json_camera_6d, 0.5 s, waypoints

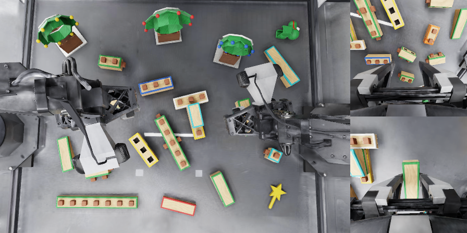R 186 -14 643, -7 -15 99, 96 -27 3, 31. L -147 -7 548, -1 10 99, -97 24 -3, 51. Camera 712, 1 -9 -100
{"right": {"position": [0.186, -0.014, 0.643], "rotation": [-0.261, -0.951, -0.166, 0.963, -0.269, 0.025], "gripper": 0.031}, "left": {"position": [-0.147, -0.007, 0.548], "rotation": [0.247, 0.965, -0.094, -0.969, 0.245, -0.034], "gripper": 0.051}}

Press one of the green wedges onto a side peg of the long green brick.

{"right": {"position": [0.122, 0.026, 0.628], "rotation": [-0.250, -0.952, -0.174, 0.964, -0.261, 0.042], "gripper": 0.000}, "left": {"position": [-0.174, -0.004, 0.549], "rotation": [0.245, 0.965, -0.093, -0.969, 0.241, -0.045], "gripper": 0.052}}
